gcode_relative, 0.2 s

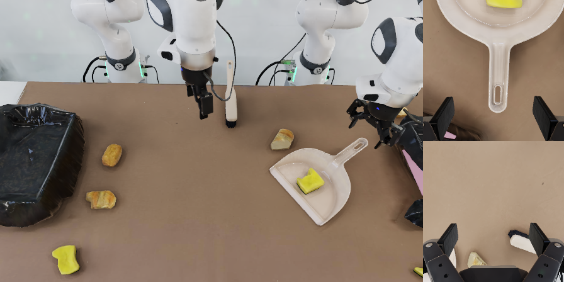R 476 -71 230, -1 0 -100, -92 -40 1, 88. L 518 407 157, 0 -1 -100, -81 -59 1, 87. Camera 1075 -42 880, -60 1 -80, 0 100 2

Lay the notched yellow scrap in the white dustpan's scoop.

T2 G91 G1 X0.0 Y0.0 Z0.0 A0.0 B0.0 C0.0 S87.6
